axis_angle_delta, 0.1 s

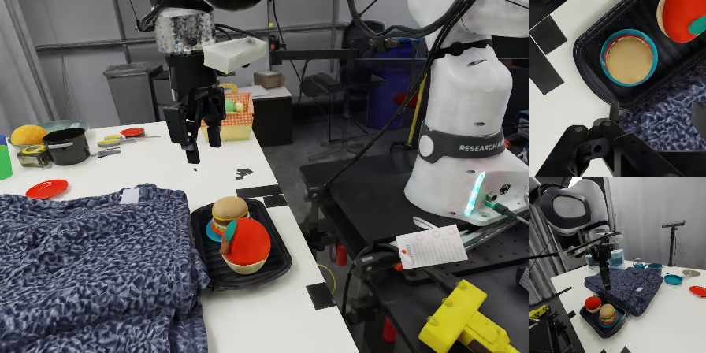R 417 -95 180, -2 2 -100, 56 83 0, 69. Camera 416 467 416, -16 -87 -46, -98 20 -5

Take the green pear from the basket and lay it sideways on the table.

position: 4.0 -11.0 -0.9; rotation: 0.53 0.84 0.05 2.2; gripper: 7.0
